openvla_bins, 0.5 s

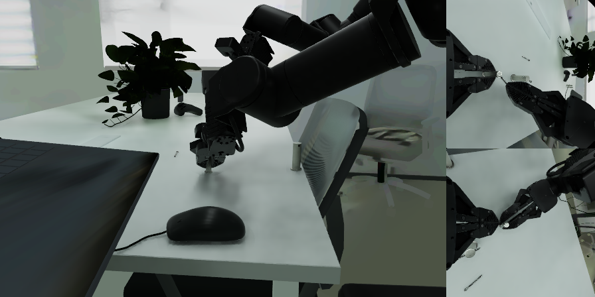R -10 -26 876, -35 90 -28, -81 -14 56, 2. L -32 28 851, -13 35 93, 99 -4 15, 13. Camera 258, 0 -97 -24

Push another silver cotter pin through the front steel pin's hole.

128 128 129 128 128 128 0 128 128 128 128 128 128 0
